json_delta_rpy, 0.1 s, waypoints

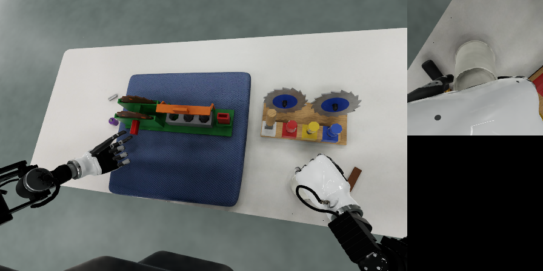R 283 -270 110, 0 0 -100, 77 64 0, 57, tips -36 105 225, -28 178 203, -40 120 159, -60 125 150, -80 130 142. L 356 248 120, 86 -49 -11, -1 21 -98, 49, tips 36 112 226, 30 177 207, 41 123 159, 61 128 151, 82 135 145. Camera 228 -136 745, 22 23 -95, 14 -97 -20

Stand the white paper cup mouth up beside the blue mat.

{"right": {"position": {"x": 3.7, "y": 2.5, "z": 6.0}, "rotation": {"roll": 1.5, "pitch": 0.7, "yaw": -1.0}, "grip": 0.56, "thumb": {"thumb_x": 0.0, "thumb_y": -0.2, "thumb_z": 0.0}, "index": {"index_x": 0.0, "index_y": 0.1, "index_z": 0.0}}, "left": {"position": {"x": -0.3, "y": 2.0, "z": 4.0}, "rotation": {"roll": 2.2, "pitch": -2.4, "yaw": -2.0}, "grip": 0.58, "thumb": {"thumb_x": 0.0, "thumb_y": 0.9, "thumb_z": -0.2}, "index": {"index_x": 0.2, "index_y": -0.6, "index_z": 0.1}}}
